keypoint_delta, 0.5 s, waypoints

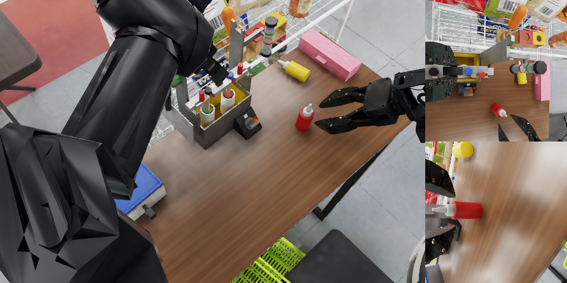R 238 689 456, -66 70 26, -35 2 -94, 48. L 6 554 465, 36 88 32, 66 0 -75, 14. Camera 774, -1 87 49, 100 1 0

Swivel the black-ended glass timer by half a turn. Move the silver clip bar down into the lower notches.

R506510501504503503500500495 L502502501491499511509499490
